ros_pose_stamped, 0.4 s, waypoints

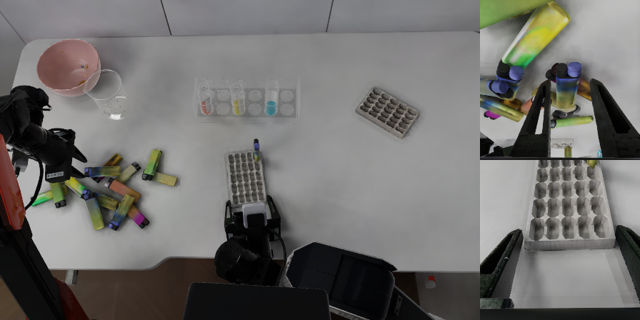R 277 10 15, 92 14 -36, 14 -99 -1, 77. L 345 372 41, 2 -25 -97, 100 8 0, 30. Camera 8 -15 868, 40 5 -92, 3 -100 -4
right_pose: {position: {x: 0.2769, y: 0.0095, z: 0.0147}, orientation: {x: -0.823, y: -0.056, z: -0.564, w: 0.045}}
right_gripper: {position: 0.0775}
left_pose: {position: {x: 0.3454, y: 0.3724, z: 0.0412}, orientation: {x: 0.673, y: 0.728, z: -0.085, w: 0.092}}
left_gripper: {position: 0.0299}

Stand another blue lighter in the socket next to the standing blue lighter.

right_gripper: {position: 0.0660}
left_pose: {position: {x: 0.3447, y: 0.3678, z: 0.0254}, orientation: {x: 0.679, y: 0.728, z: -0.067, w: 0.067}}
left_gripper: {position: 0.0305}
